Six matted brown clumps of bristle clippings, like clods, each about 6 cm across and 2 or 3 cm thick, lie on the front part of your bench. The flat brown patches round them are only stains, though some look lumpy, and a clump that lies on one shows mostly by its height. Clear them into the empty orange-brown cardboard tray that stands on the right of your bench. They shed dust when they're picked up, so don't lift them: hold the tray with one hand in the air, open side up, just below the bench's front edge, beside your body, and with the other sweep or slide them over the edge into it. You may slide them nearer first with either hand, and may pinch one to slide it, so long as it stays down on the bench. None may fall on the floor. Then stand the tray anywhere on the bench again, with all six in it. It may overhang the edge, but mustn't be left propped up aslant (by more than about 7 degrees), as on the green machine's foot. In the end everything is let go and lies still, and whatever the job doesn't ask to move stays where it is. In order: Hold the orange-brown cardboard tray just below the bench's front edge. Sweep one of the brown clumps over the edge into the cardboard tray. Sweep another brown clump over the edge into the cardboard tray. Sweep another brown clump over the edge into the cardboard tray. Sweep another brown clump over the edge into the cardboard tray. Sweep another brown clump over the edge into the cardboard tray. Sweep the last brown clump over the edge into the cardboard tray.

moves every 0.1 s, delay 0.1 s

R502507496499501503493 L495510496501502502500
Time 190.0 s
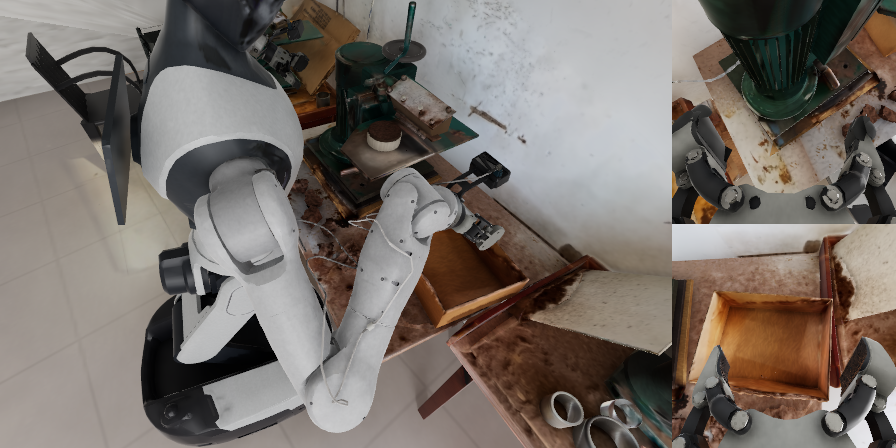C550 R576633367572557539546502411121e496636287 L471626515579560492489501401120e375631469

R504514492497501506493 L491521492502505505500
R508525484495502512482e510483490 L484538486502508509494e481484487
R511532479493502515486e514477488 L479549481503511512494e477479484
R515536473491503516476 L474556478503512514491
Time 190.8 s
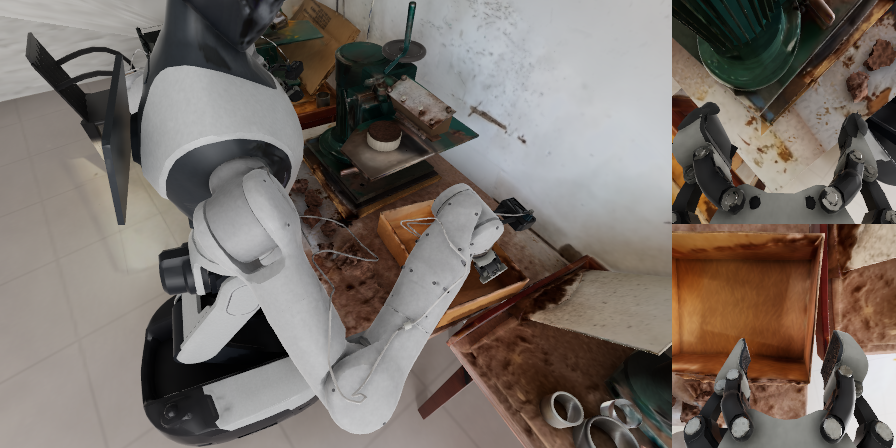C550 R583657352545586523540504408076e505628286 L460654507561578485467507406108e362612464

R514534476492503516485 L465568465502517517495e496470513
R510526485495502512485 L476546476500510511494
R508518488496502509492 L486530485500506507500
R504509495498501505500e509490501 L494515493500503504500
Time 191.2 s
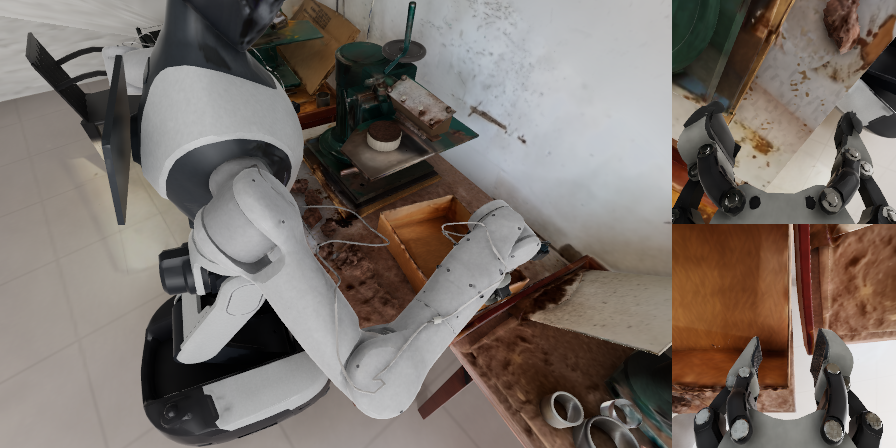C550 R587671343526596512536503407051e511624289 L448679496538590478448502415100e359599469

R502502498 L499504497e501492507
Le500491506
L498501500
hold
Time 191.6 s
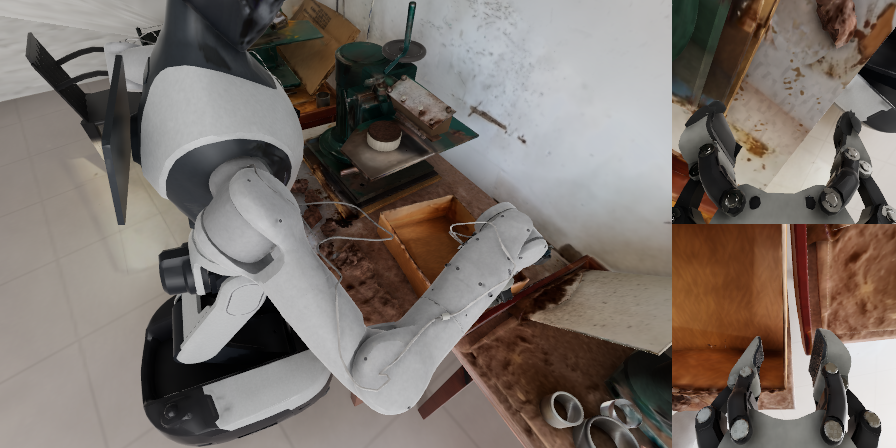C550 R588671343525596512535502406051e513622289 L448679495538590477447501415100e359598471

hold
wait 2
R502510501500500500492 L504502491500503499500
R504519502500500500492 L507504483500505499500
R504530503499500500485 L515506467498509498500e505491517
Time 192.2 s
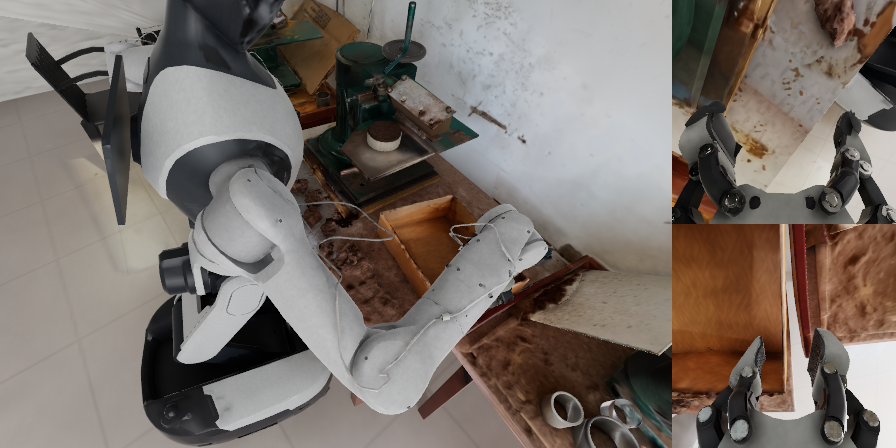C550 R589673343525596512535502406046e513622290 L449680494537590477445501416100e360598472

R505535503499500500489e503501504 L520509457498512498500e509489526
R504533503500500501487e504498503 L518511448497514499500
R505526500499500501492 L520511447497514498500
R503514501500500500470 L522509447498514498500
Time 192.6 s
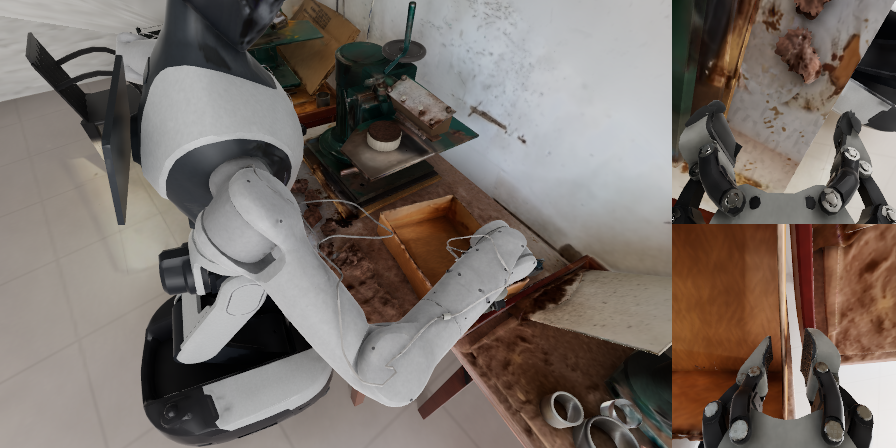C550 R591686344525596511534502406029e514623291 L456684477535588469432501426100e364597480

R500505502500500500473 L522508447498515498500e530505542
R497490500500500500486 L523507447499513499500e538507546
R496478499e503485491 L520507447501512501500
R497468499e504479489 L522503446502511501500
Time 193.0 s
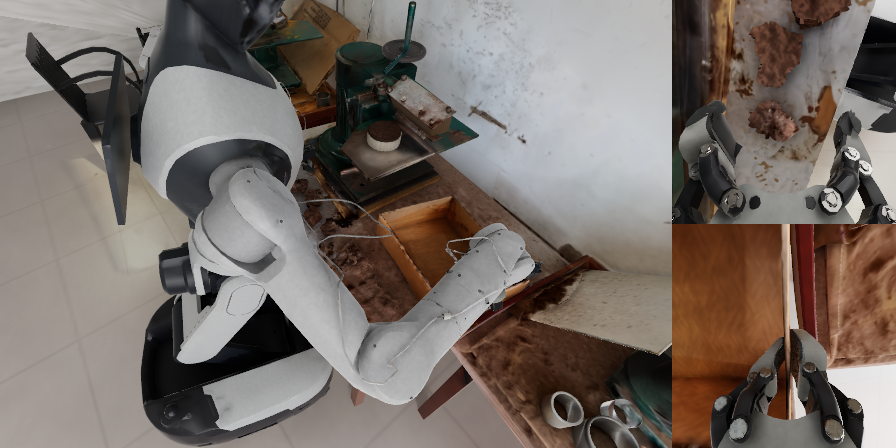C550 R590686344524596511534502406005e514623291 L465688457530588463421501439100e375602494

R498463498 L523501447502510501500
R498465498 L525500447502510500500
R499468499 L527499445502509500500
R500480501 L527499447502508500500
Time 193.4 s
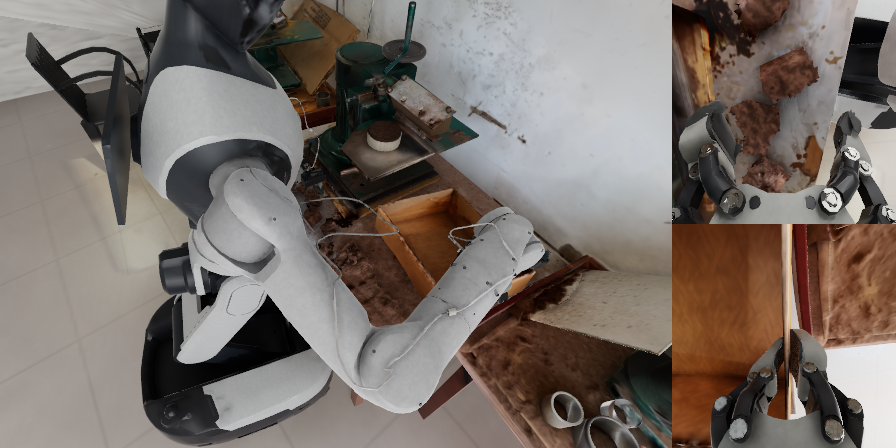C550 R588674343524596511534502406005e515616288 L473690436521591464413501450100e391621497

R501491503e503486496 L526500449502508500500
R500498502e504486496 L520500461501506500500
R502497499 L515499471500505500500
R501497501 L507501487
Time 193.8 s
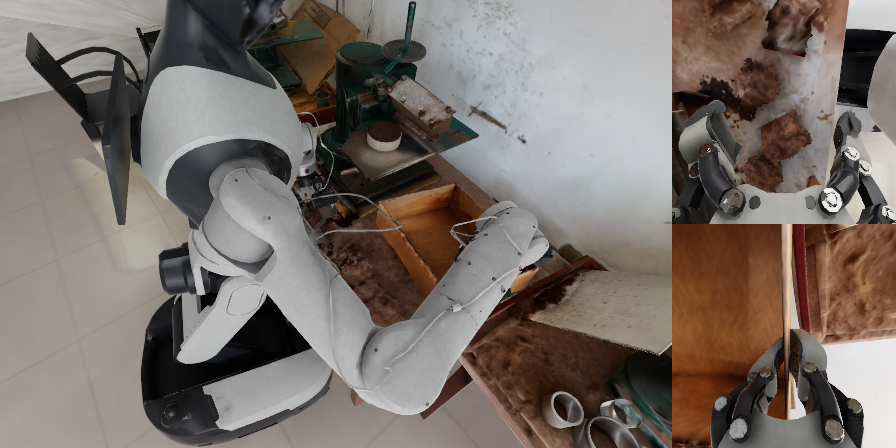C550 R588671343525596511534502406005e515612286 L482690419517592464409501459100e404641485

R500498501 L503500495e507501502
Le503498504
hold
hold
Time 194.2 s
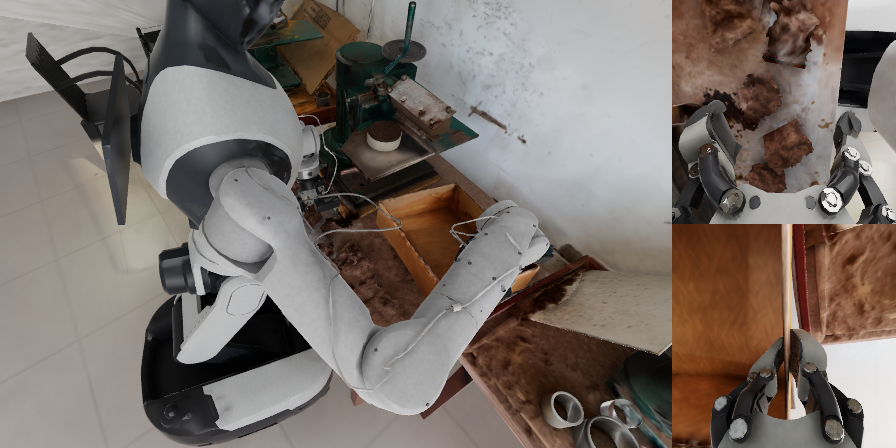C550 R589671343525596511534502406005e515612286 L483690417516592464408501460100e407643483

hold
hold
R492500491
R484499481500499501496
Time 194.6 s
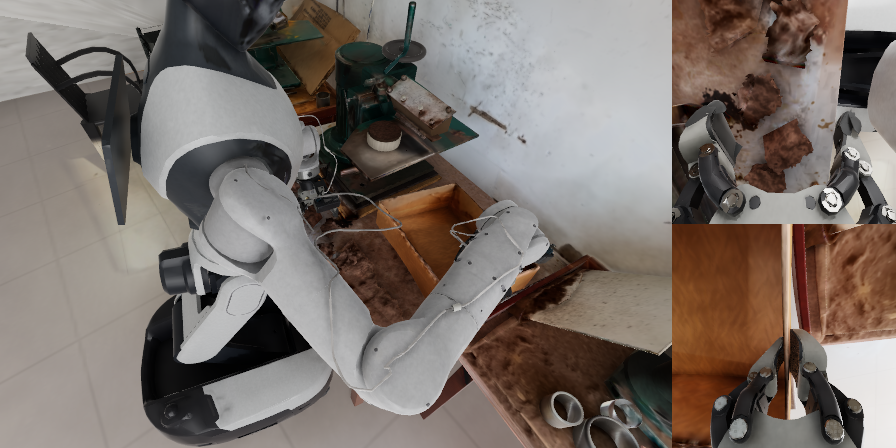C550 R588670342526596512535502406005e513610283 L483690416516592464408501460100e407643484

R474500467500498501496
R467499460 Le506495510
R463500454500499500496 Le508494513
R462500454500498501496
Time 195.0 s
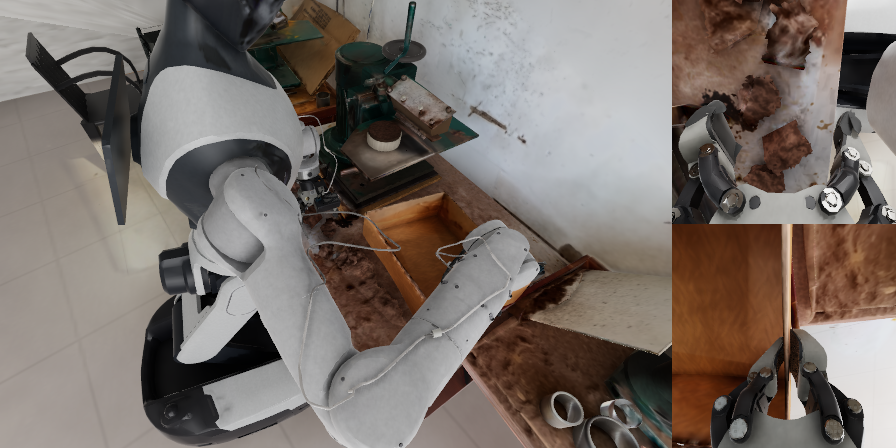C550 R577670330525596514537504407005e503604273 L483690416516592464408501460100e408642485

R462501453
R462501454500499501496
R459502455500498501496 Le507494511
R458502455 Le508493513
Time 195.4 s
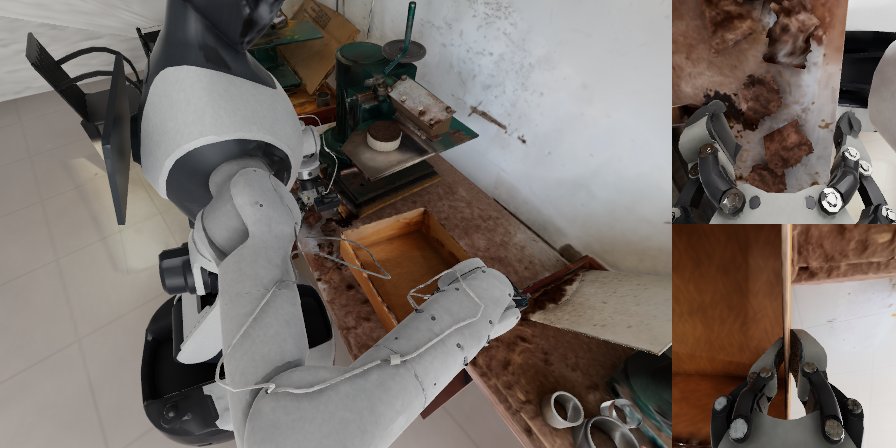C550 R563669313524596516540506408005e486586263 L483690416516592464408501460100e409642486

R454503459499499502496
R452504462
R449506467
R448506470
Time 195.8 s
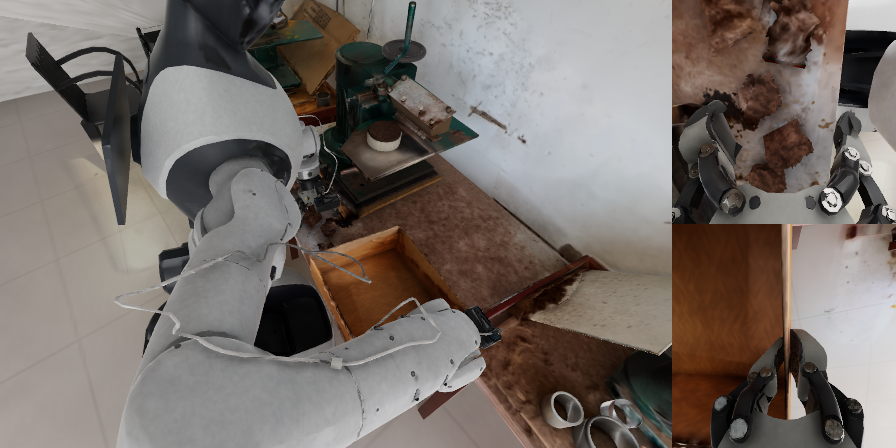C550 R542670296524596517541506409005e467566264 L483690416516592464408501461100e411640489

R447506473 Le508494510
R446506474 Le508493511
R445506476
R445506477
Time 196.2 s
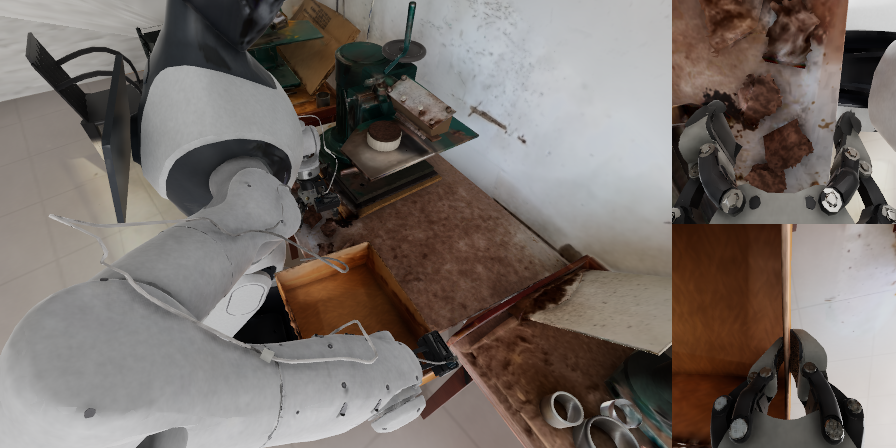C550 R521672286523596516542505409005e453554270 L483690417516592464408501461100e413639491

R445505478
R444504478
R444504479500502501496 Le507494509
R444504479500503501496 Le507494509
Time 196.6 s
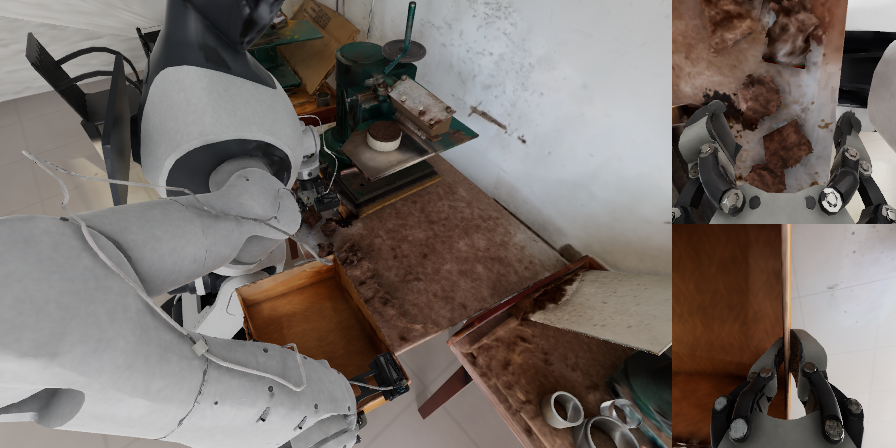C550 R503674278524596516542505409005e444548276 L483690416516592464408501460100e413639491

R450518483500503501496e493498505
R456531485e502510491
R471545496 L506500491
R486554502 L512500482
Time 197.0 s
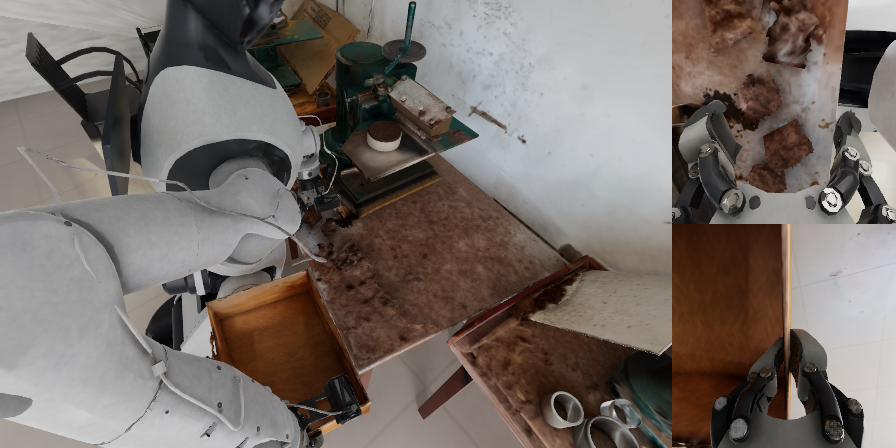C550 R485683272524596515539504408005e441549277 L483691416516592464408501461100e416639492

R495557508501500501496 L520499472500500499494
R495557508 L526500468500500499494e538518478
R496557508501500501496 L527500464500500500493e543514477
R495558507 L527500466
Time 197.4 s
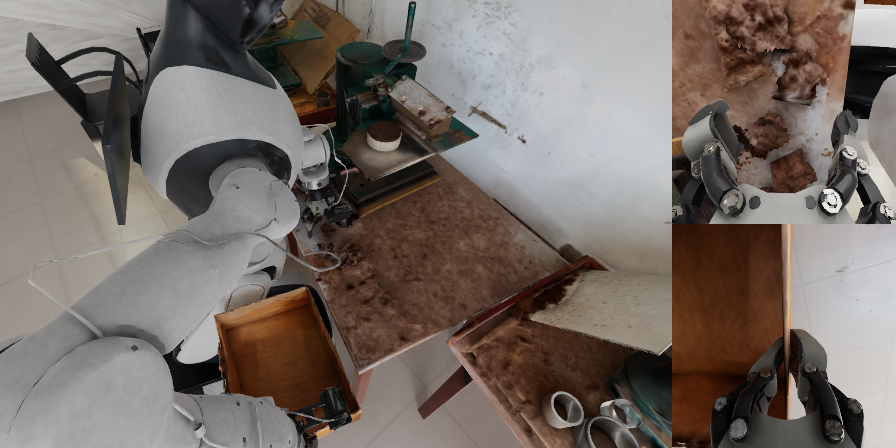C550 R482708274524596514538505408005e450569264 L493691403516592464408501460094e427646481

R501549509 L527499465500500500494
R506540511 L527500466
R516523514e529524496 L523501472501500499495e536500482
R522510516e522513499 L518501477e533495490
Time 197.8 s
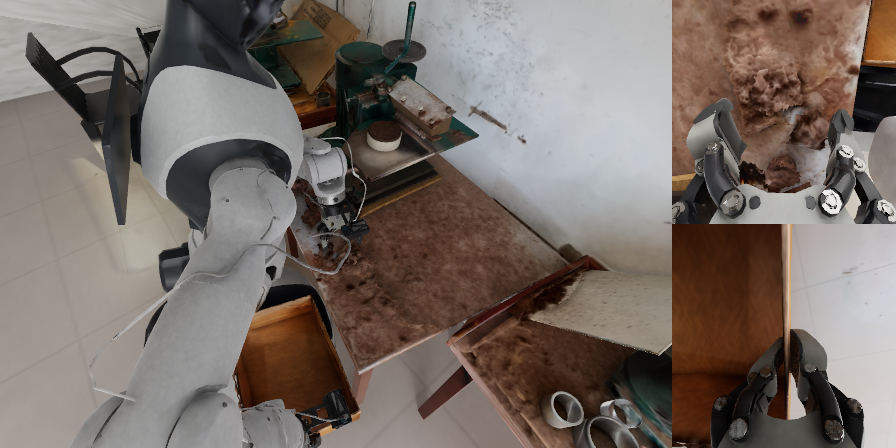C550 R485724278523596515537505407005e461584260 L503690389516592464409500459088e440650471

R523503517 L511500489
R523500516 L504500497
R513500510
R504500504 Le507495507
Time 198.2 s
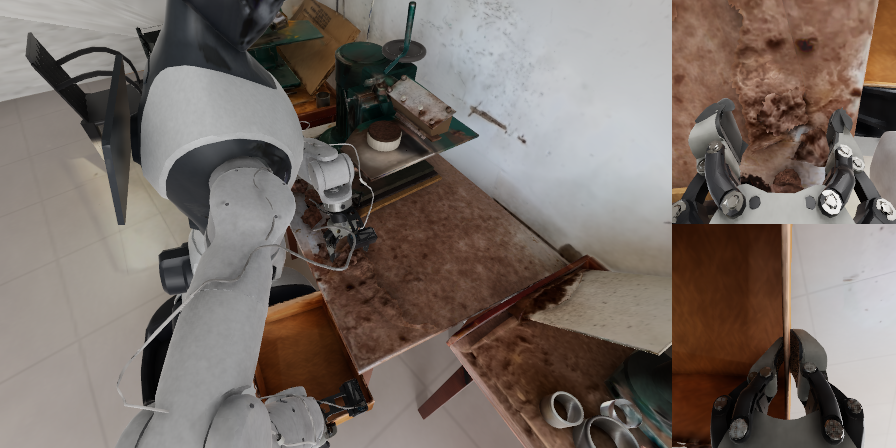C550 R493725282523596515538505408005e466587259 L506690386517592464408501460086e446649469

Le507495507
R498500500 L501501503
R498500500
R498500501
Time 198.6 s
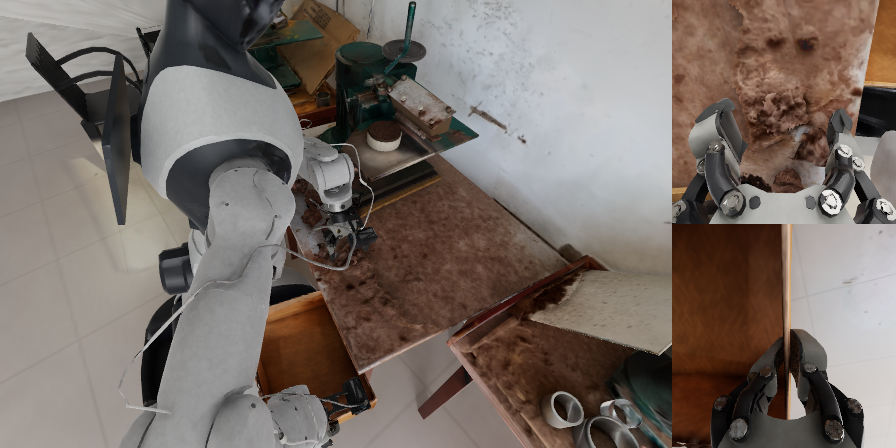C550 R494725283523596515538505408005e466588259 L506690386517592465408501460086e448648470

hold
hold
hold
hold
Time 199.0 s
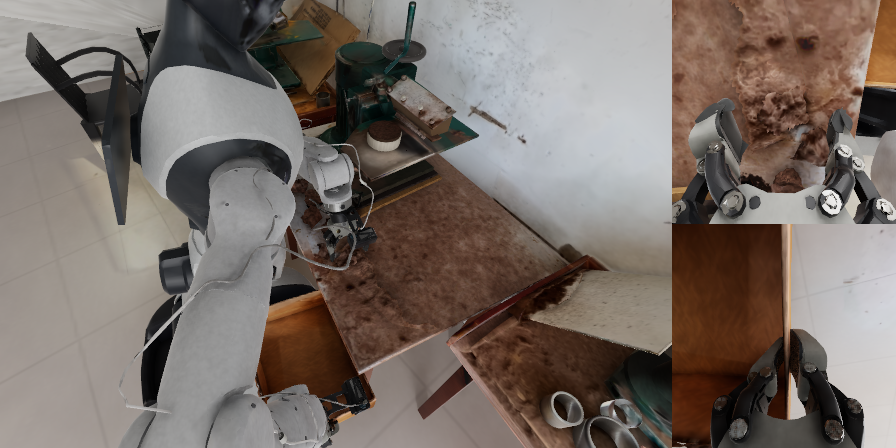C550 R493725283523596515538505408005e466588259 L506691386517592465408501460086e448648471

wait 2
L500509499
L501518500
L500525502
L499525501e501498503
L498516501501500501460e503498503
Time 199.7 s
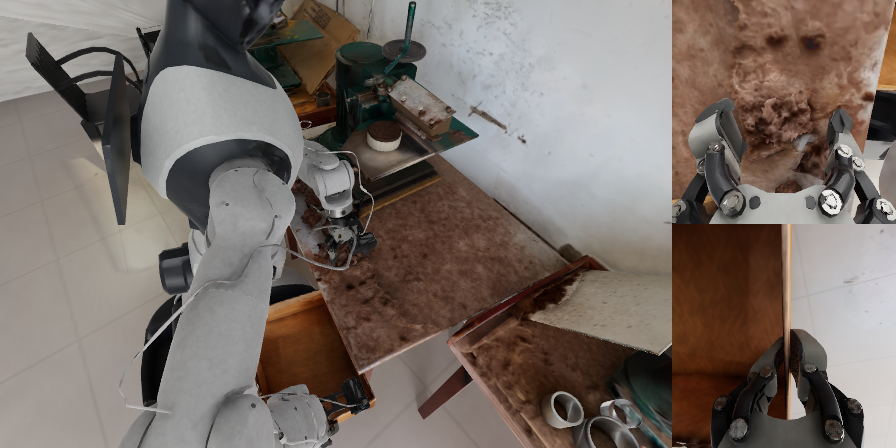C550 R493725283523596515538505408005e466588259 L506698386517592464408501460086e447648471

L500506502501500501460
L501501501500500500461
L501500501500500500480
L501500501500500500490
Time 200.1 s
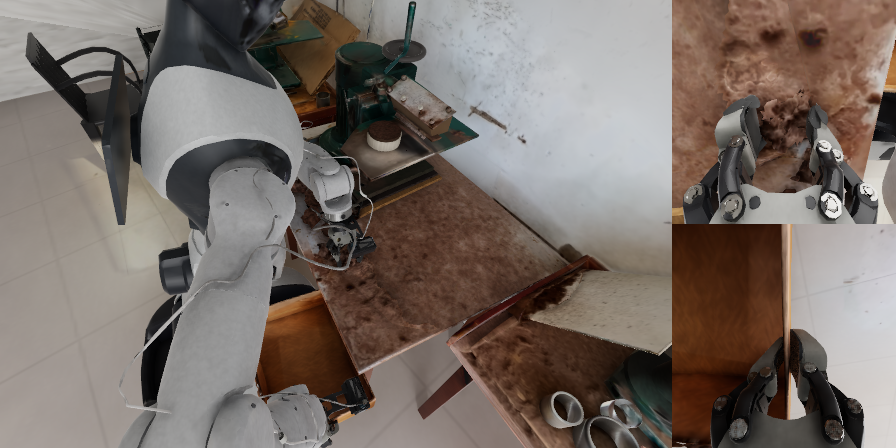C550 R493725283523596515538505408005e466588259 L506700386517592464408501460042e448648472

hold
hold
hold
L500501500500500500507
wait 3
L496499488500506500500
L493499476500513500500
